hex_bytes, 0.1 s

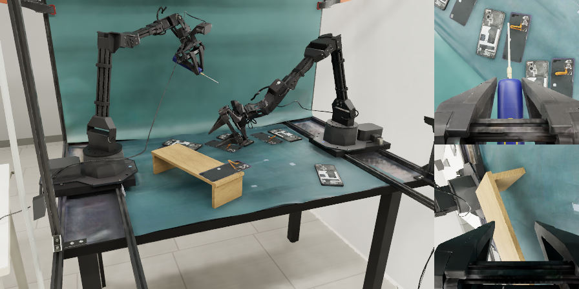R -4 441 1210, -85 53 -4, 53 85 1, 48. L -69 235 1420, 45 89 -4, -43 17 -89, 27. Camera 553, 0 36 93, 100 -1 0

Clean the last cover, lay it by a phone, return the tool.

79B8287B38747987C9381800800800800800800FFF
